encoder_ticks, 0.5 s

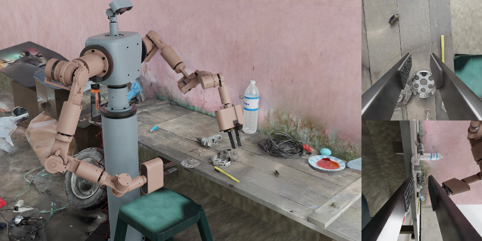R joints -101 68 67 -81 -48 -51 -36, 329 -86 27, 44 90 0, 0 -1 100, 25. L joints -140 -106 149 -59 -24 78 -28, 604 39 130, 33 -20 -92, -52 -85 0, 32. Camera 940 -1679 884, -32 88 -34, 94 34 0
904,2823,2815,1128,1502,1472,1642,25,461,841,3740,1380,1778,2939,1730,32

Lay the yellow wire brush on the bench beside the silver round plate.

done
